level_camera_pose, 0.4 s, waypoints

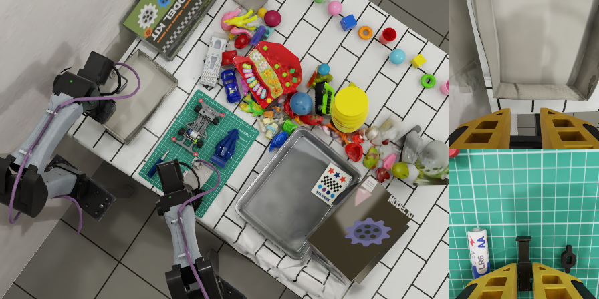R -80 1404 25, 12 98 18, 83 0 -56, 9. L -309 1308 234, -1 100 0, 82 1 -58, 20. Camera 1422, 1 100 10, 100 -1 0
R480851256512598518583500444009 L423827309499600500582501442020

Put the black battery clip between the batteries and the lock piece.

R481851257515597521582500443019
